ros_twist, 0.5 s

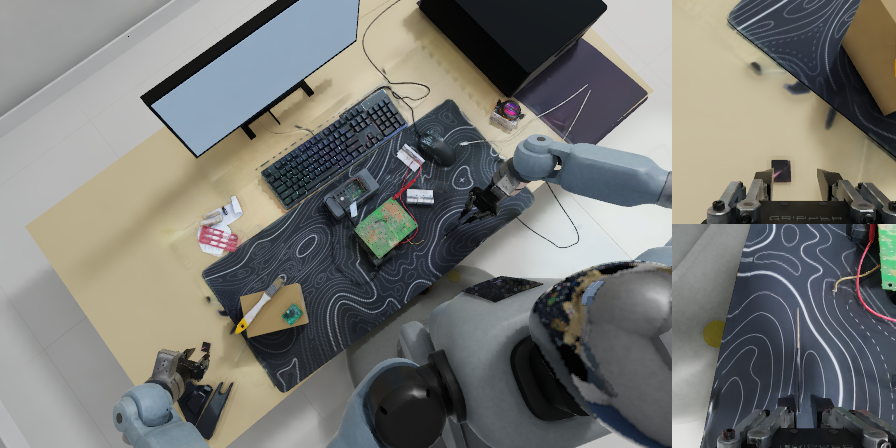R 266 -161 31, -20 43 -88, 91 42 0, 15. L 170 618 84, 22 -16 -96, -56 -83 1, 38. Camera 165 255 1277, 17 -6 -98, -34 -94 0

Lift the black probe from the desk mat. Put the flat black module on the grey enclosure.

right_twist: {linear: {x: 0.000, y: 0.000, z: 0.000}, angular: {x: 0.00, y: 0.00, z: 0.00}}
right_gripper: {position: 0.014}
left_twist: {linear: {x: 0.007, y: 0.014, z: -0.081}, angular: {x: 0.05, y: 0.02, z: 0.09}}
left_gripper: {position: 0.038}
